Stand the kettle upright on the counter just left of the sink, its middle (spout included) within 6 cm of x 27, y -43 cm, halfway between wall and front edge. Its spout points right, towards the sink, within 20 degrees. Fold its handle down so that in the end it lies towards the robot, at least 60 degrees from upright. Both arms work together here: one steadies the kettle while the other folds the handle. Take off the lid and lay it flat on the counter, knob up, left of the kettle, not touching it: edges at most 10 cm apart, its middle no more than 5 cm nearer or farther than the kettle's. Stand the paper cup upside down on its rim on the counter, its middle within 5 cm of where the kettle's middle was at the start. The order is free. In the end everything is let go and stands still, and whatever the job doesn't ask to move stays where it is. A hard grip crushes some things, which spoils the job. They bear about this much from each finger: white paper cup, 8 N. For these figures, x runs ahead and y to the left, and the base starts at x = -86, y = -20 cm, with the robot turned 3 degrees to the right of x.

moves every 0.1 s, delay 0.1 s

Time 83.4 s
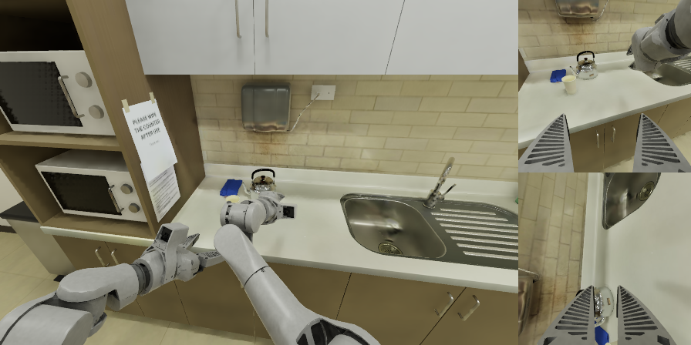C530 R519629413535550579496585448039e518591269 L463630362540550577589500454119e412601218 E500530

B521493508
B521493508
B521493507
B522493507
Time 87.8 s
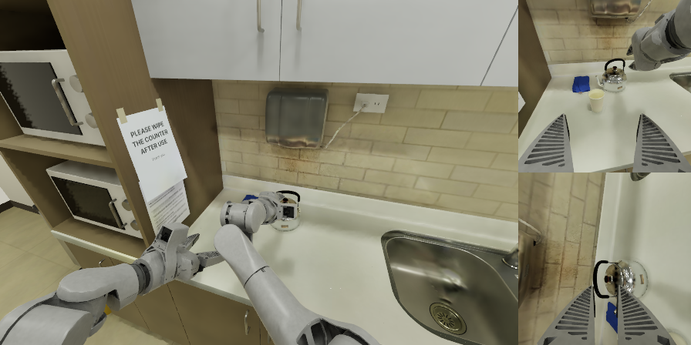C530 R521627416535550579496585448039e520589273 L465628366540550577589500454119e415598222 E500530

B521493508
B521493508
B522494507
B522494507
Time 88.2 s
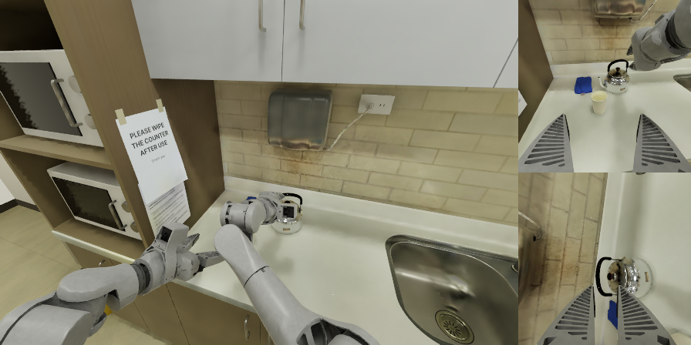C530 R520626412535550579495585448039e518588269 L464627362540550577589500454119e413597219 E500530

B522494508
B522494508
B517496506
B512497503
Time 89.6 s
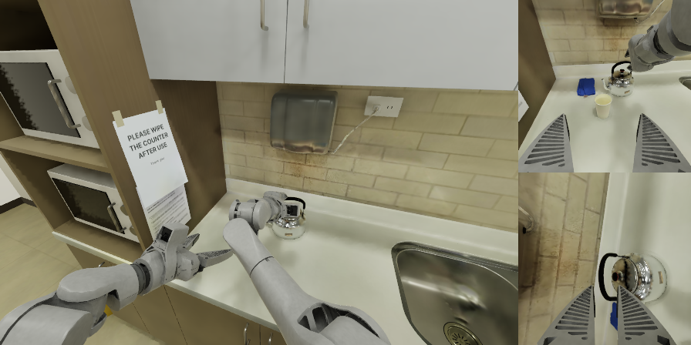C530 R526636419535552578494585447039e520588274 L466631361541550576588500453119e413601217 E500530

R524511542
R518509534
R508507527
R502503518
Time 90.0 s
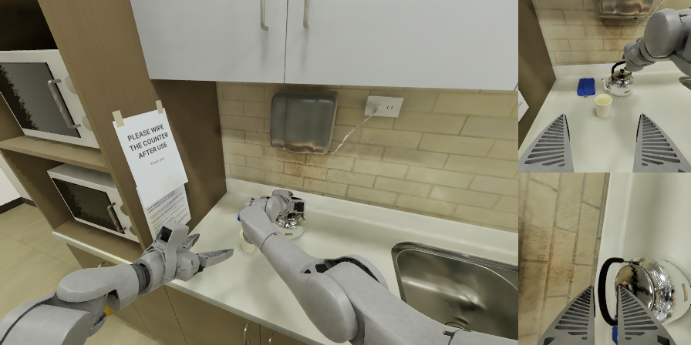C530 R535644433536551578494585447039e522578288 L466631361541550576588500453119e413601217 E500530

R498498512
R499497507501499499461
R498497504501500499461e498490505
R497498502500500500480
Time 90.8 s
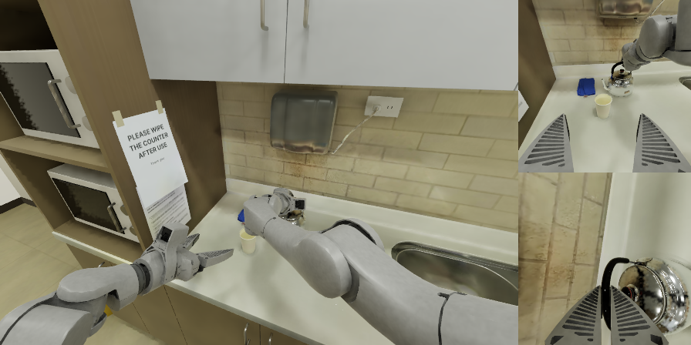C530 R536644437536550579495585448013e521568295 L466631361541550576588500453119e413601217 E500530

hold
hold
hold
hold
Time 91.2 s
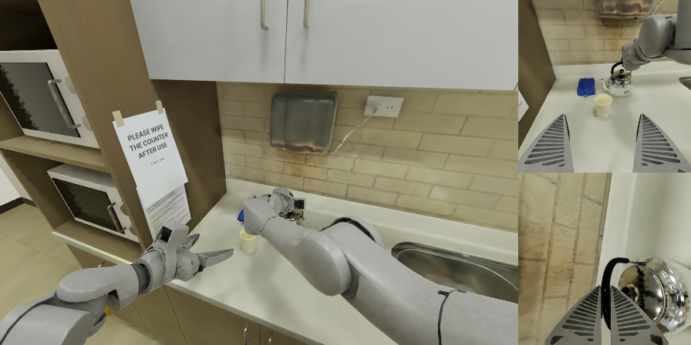C530 R536644437536551579495585447013e521568295 L466631361541550576588500453119e413601217 E500530

R500496500500499500490
R500491500500498500490
R509488496501494499490
R517489490502491499490
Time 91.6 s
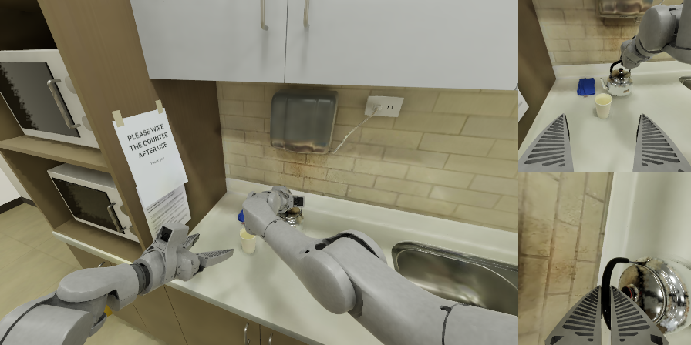C530 R533637438532551579496585447013e526573292 L466627361540550577589500454119e414597218 E500530

R530497478500487499490e575576460
R539499472500483499490e587565456
R544501470501481498490e587549454
R542501470501480497490
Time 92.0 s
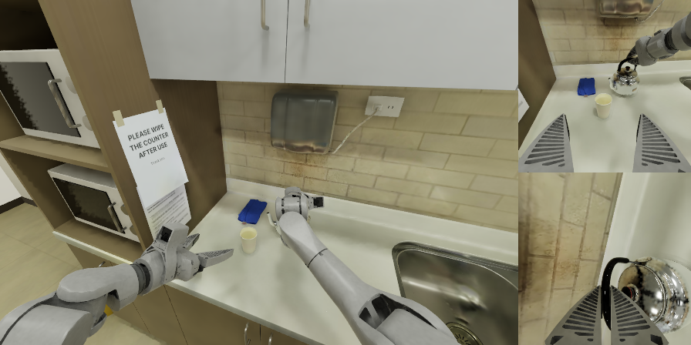C530 R542634431515551585506585448013e550598278 L466627361540550577589500454119e414597218 E500530

R536503470500480497490
R535501472501480498490
R534500473501480498490
R533501472501480497490
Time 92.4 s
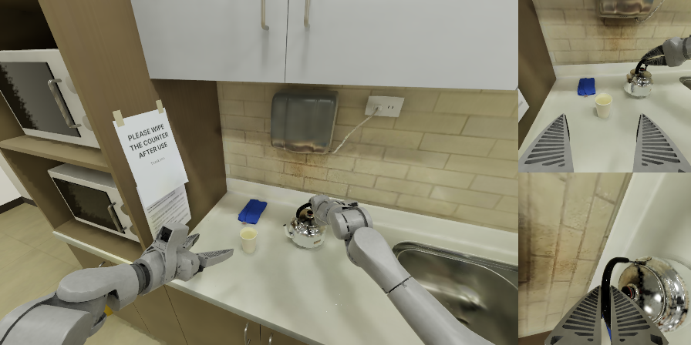C530 R555635420492551586520585452012e579604263 L466627361540550577589500454119e414597218 E500530

R532501472501480498490
R531502472500481498490
R532503472500481498490e544476490
R533502473500480498490
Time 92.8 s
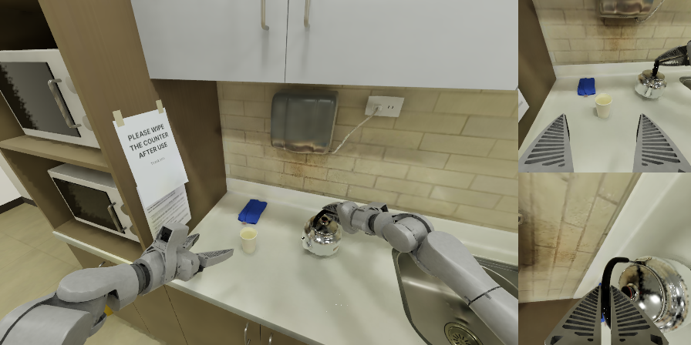C530 R566635409469550581533585460012e601598255 L466627361540550577589500454119e414597218 E500530

R532502473500480499490
R533500473500481499490
R536496476501481500490
R535498477501481500490
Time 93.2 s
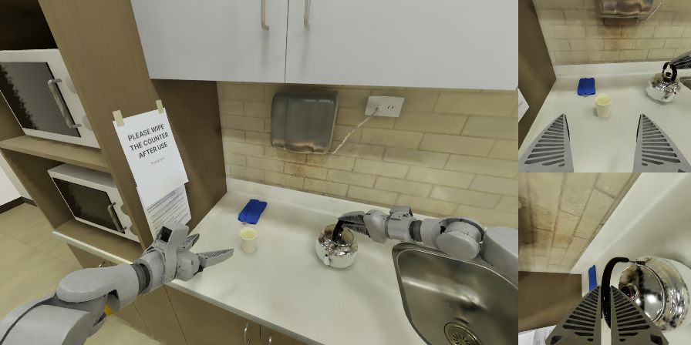C530 R577638397448551569544585470012e614587258 L466627361540550577589500454119e414597218 E500530

R531496483501485500490
R526493491501489500490
R515496498501494500490
R509498503
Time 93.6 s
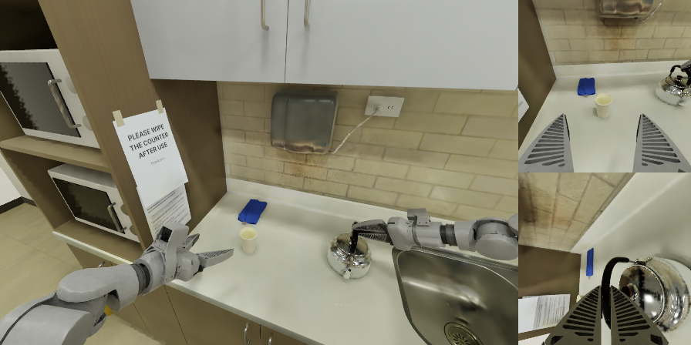C530 R587640389435551557549585480012e616579271 L466627361540550577589500454119e414597218 E500530

R503501503
R501503502
R502502501
R502502501
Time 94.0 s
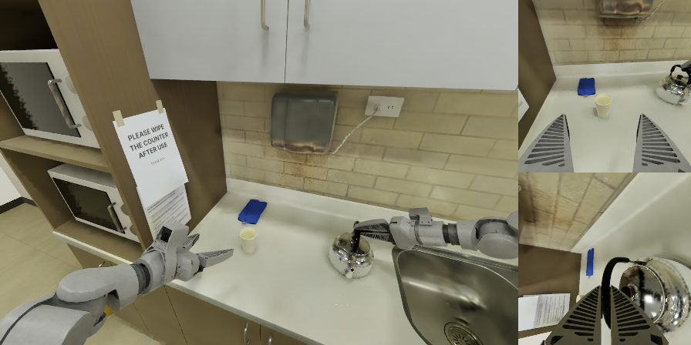C530 R588640389434550557549585481012e616578273 L466627361540550577589500454119e414597218 E500530

R502502500
R502502500
R503502500
R503502500
R502502500
R502502500
R502502500500500500535
R502501500500500500535
R501500500500500500528
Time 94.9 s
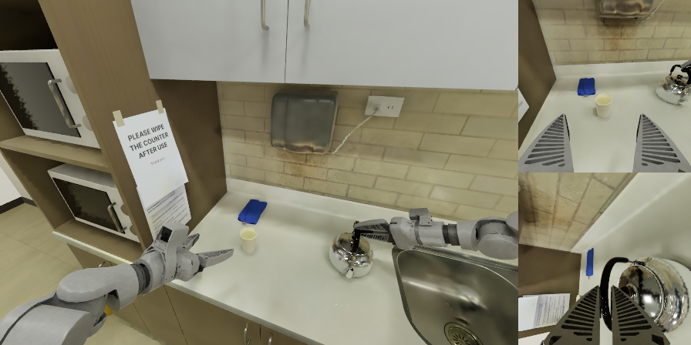C530 R588641389434550557549585481029e616578274 L466627361540550577589500454119e414597218 E500530

R499498501500500500506
R499498501
R499498501
hold
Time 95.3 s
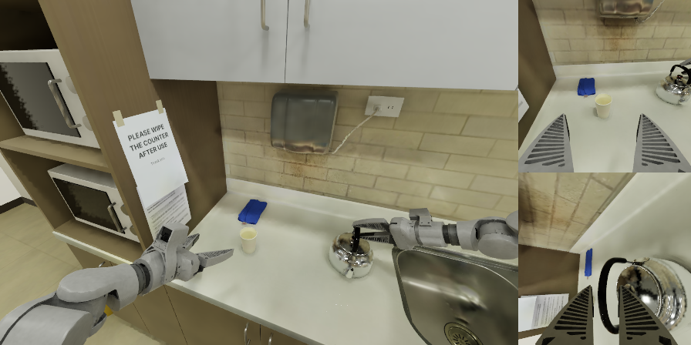C530 R588641390435551556549585481045e616578274 L466627361540550577589500454119e414597218 E500530

R502495496499501501500
R505492492498504502500
R506495486502511497500
R506503484505515492500
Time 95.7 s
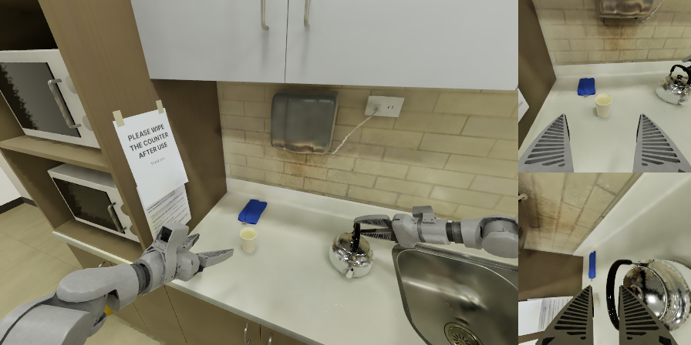C530 R590635391437548561546586480045e617578268 L466627361540550577589500454119e414597218 E500530

R502514477502512492500e518502427
R498518473501513490500e512498427
R498513478503516487500
R493514479504516485500
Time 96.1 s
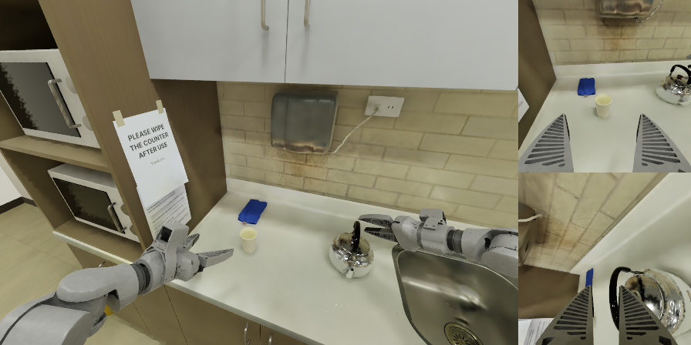C530 R592632388457549576553582478045e622580243 L466627361540550577589500454119e414597218 E500530

R491514482504515484500
R491506490504514483500
R492502494503512482500
R493497499502509480500
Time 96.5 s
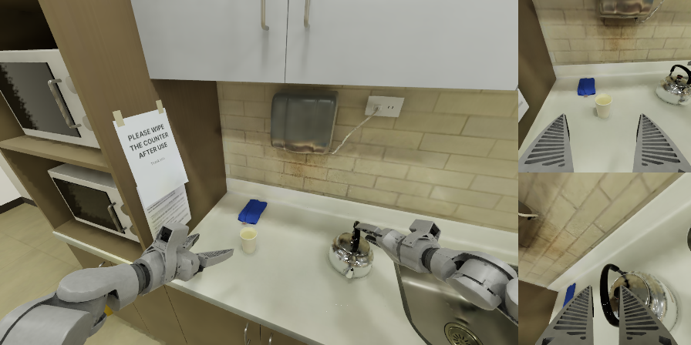C530 R590637383486552584567568469045e618585227 L466627361540550577589500454119e414597218 E500530

R494494502502508478500
R495490505501506478500e486517518
R496489507500504478500
R495491507497502477500
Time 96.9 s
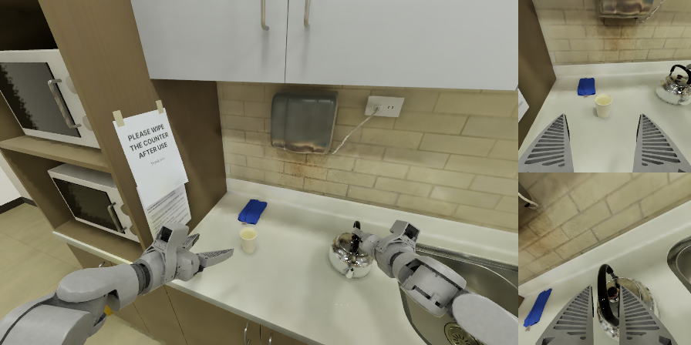C530 R588639382511553584582543462045e612591230 L466627361540550577589500454119e414597218 E500530

R495492506496502477500
R496490508495501477500e422549510
R492498503492501479500
R492507498488501479500e388538511
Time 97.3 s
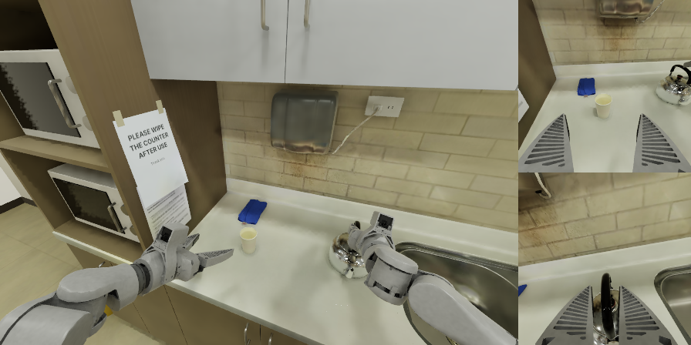C530 R588635384530550581590513459045e597601238 L466627361540550577589500454119e414597218 E500530

R490508497486501479500e405520520
R489505499486501481500e425506527
R489502502487501481500
R491501504486501482500
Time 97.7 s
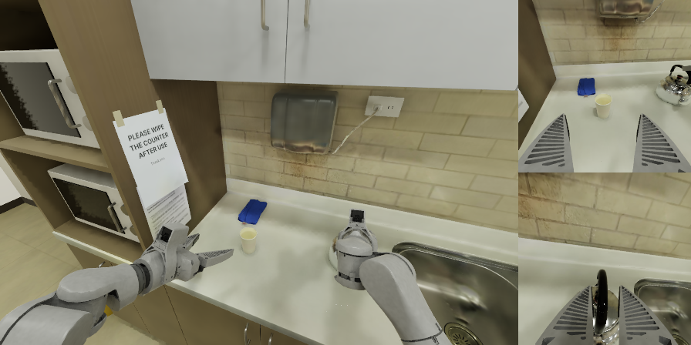C530 R587637383547552572588477459045e563609245 L466627361540550577589500454119e414597218 E500530

R494499505485502482500
R494497504488502486500e459487528
R493498504491502489500
R494499502495501494500
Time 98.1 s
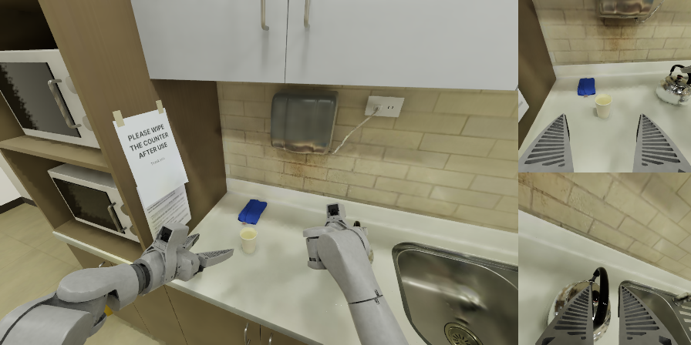C530 R585637384561551561579450463045e548606256 L466627361540550577589500454119e414597218 E500530

R497498502
R500498500
hold
hold
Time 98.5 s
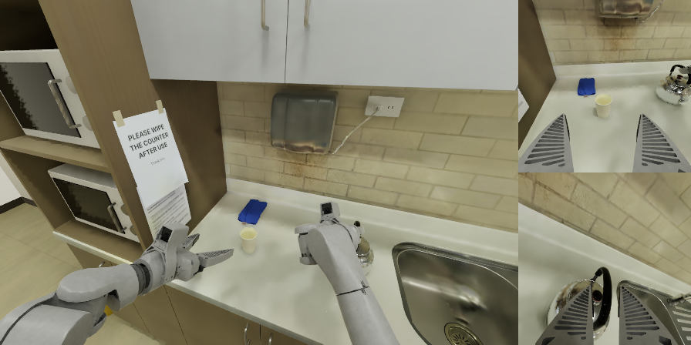C530 R584637385563551559577447464045e545605259 L466627361540550577589500454119e414597218 E500530

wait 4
R505503504500500500495
R510507508500500500495
R514508512
R514509513e500498506
R510507511e495498503
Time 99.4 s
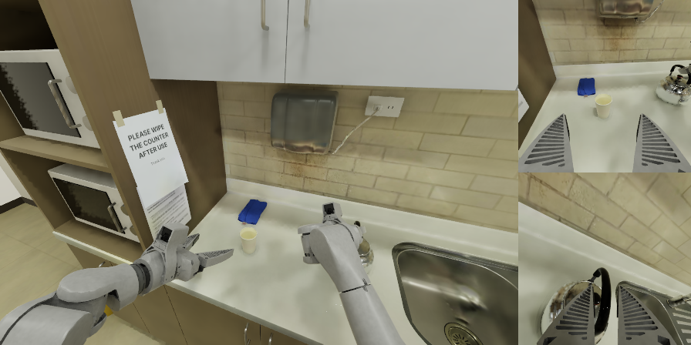C530 R588639387563550559576446464040e546605260 L466627361540550577589500454119e414597218 E500530

R504505507
R502502504500499501461
R502500502500500500461
R502499501500500500480e496499500
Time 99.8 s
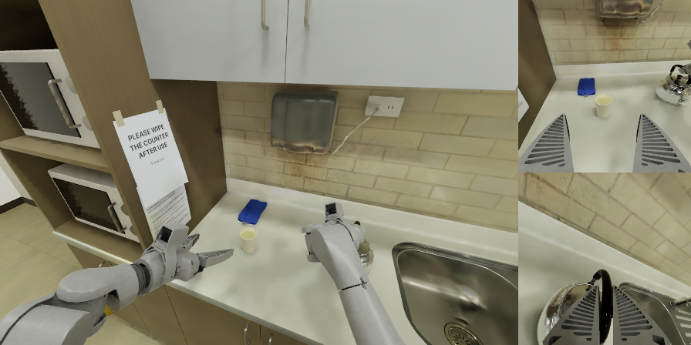C530 R590641390563551559577446465016e546604261 L466627361540550577589500454119e414597218 E500530

R501500501500500500489
R500500500500500501489
R501500500500500501489
hold
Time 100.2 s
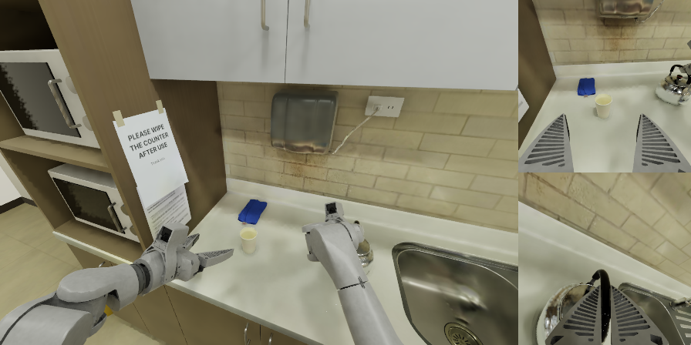C530 R590641390563551559577446465012e545604261 L466627361540550577589500454119e414597218 E500530

hold
hold
hold
hold
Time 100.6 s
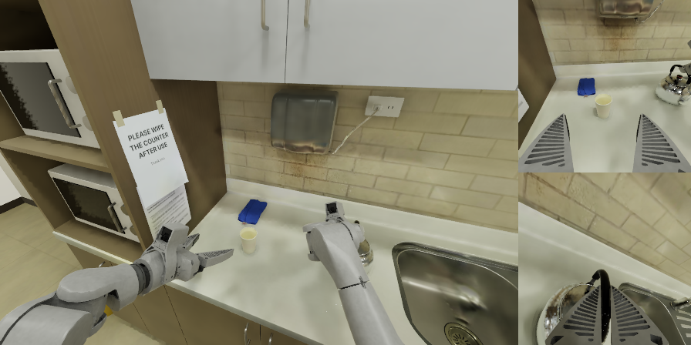C530 R590641390562551559577446465012e545604261 L466627361540550577589500454119e414597218 E500530

hold
R500496500500498500490
R500491500500496500490
R500490500501489499490
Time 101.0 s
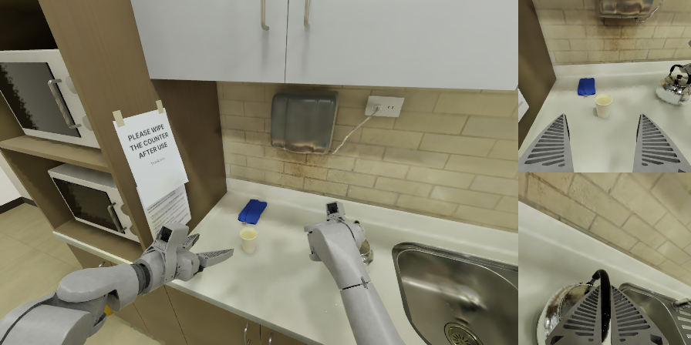C530 R590641390561552560578447467012e547605260 L466627361540550577589500454119e414597218 E500530

R500489502501484499490
R504493500501481498490e555511475
R505494500501481498490e561506474
R504495499501480498490
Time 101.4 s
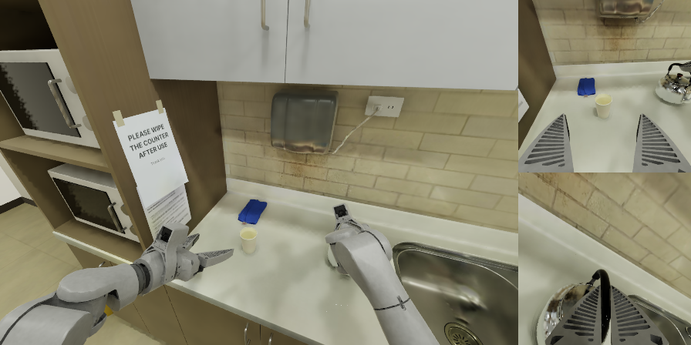C530 R589639390545552572584447485012e564608253 L466627361540550577589500454119e414597218 E500530

R504494501501480499490
R506494501502480498490
R503495501502480498490
R502496500501479498490 L513503502500503500481
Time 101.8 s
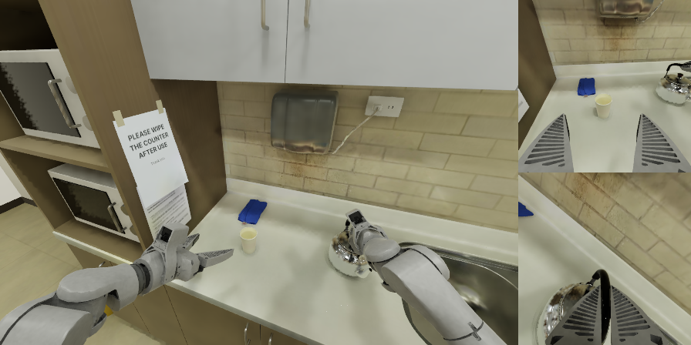C530 R589639390523552582585448509012e589605243 L466627361540550577589500454119e414597218 E500530

R501496500501479499490 L526506503500505501481
R501498500501479499490 L541510505499507501492
R500500499501479499490 L551512507499509501500
R500500499501479499490 L553513509499509502500
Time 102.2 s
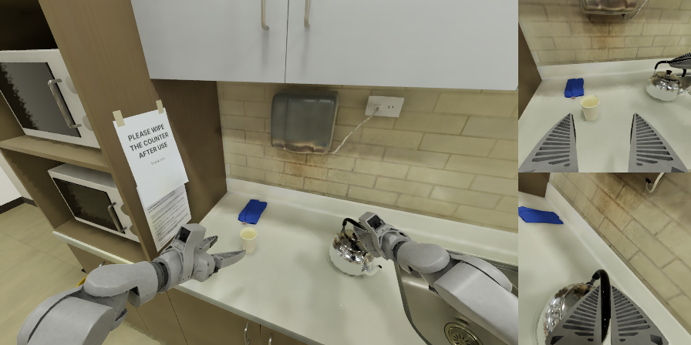C530 R589638390499551586579447533012e608594236 L480630361547551572584499446098e414599224 E500530

R500499499501480499490 L552513510500509502500
R500499500501480499490 L553512510500509502500
R500497501501480499490 L553512511500509502500
R502495502501480500490 L554511512500509502500
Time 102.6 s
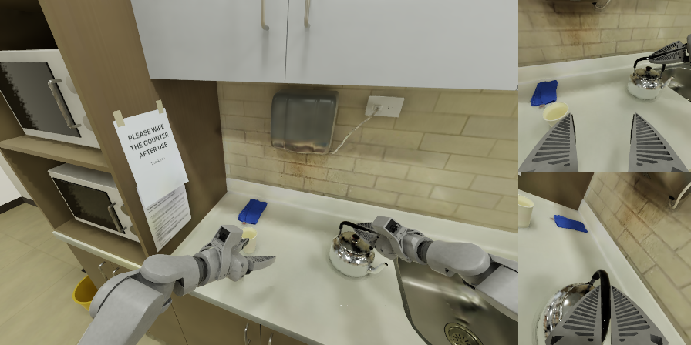C530 R589640389475552582566447554012e618585235 L504637363556553564576500435098e417602239 E500530

R502491504502480500490 L553511512500509501500
R501490505502480500490 L554510512500509501500
R501489507503480500490 L555510512500510501500
R503490508503480500490 L557509512500510501500
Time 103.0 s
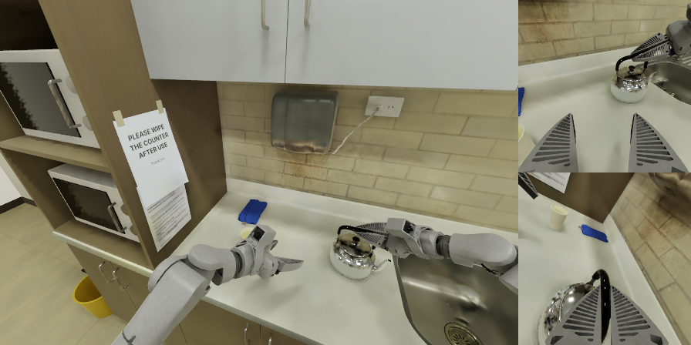C530 R588641387452552571548448571012e620583244 L526643365563555554566499425098e423603255 E500530

R503491508503480500490 L556509513500509501500
R502493509503485500490 L556510513500509501500
R502496510502490501490 L554512513500509501500
R500498508502495501490 L546517514501507501500
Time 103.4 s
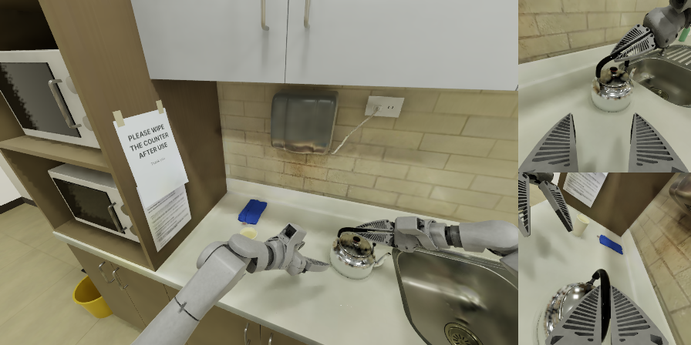C530 R589641388436551557529447580012e614585263 L549649368569557545555499416098e434601271 E500530

R500499506 L540522515501504500500
R499500503 L532529514
L527533515
L523534514
